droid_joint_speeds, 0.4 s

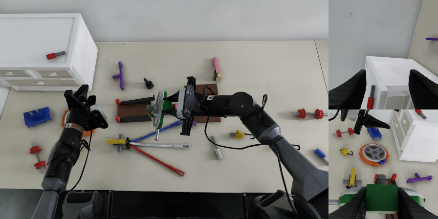R joints 32 83 -68 61 46 -90, 266 29 320, 20 85 -48, 98 -12 18, 30. L joints 3 56 -28 44 -10 38, 325 285 282, 96 -7 -28, -29 -17 -94, 45. Camera -11 4 989, 37 5 -93, 2 -100 -4

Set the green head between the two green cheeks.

[-0.01, 0.01, -0.01, 0.00, 0.01, -0.01, 1.00, -0.02, 0.04, 0.09, 0.36, -0.50, 0.22, 0.53]
